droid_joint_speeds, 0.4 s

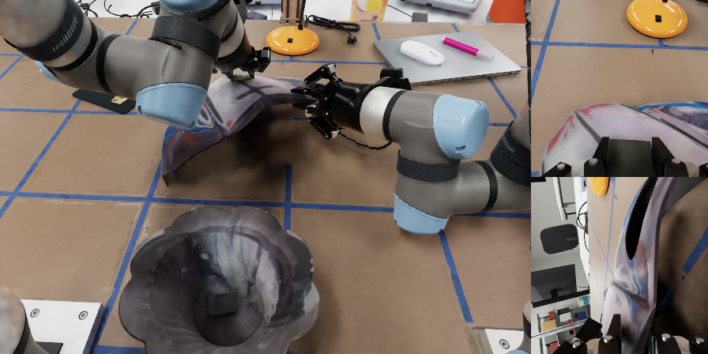R joints 99 -45 134 -245 -57 84, 507 -15 87, 67 66 -34, -33 -15 -93, 22. L joints -107 -111 -127 8 95 -15, 554 99 107, 65 -9 -75, -4 -100 8, 38. Camera -68 11 481, 68 5 -73, 6 -100 -1

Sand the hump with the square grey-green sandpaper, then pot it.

[0.00, 0.00, -0.01, -0.01, 0.00, 0.01, 1.00, -0.10, -0.05, 0.22, -0.38, 0.17, -0.04, 1.00]
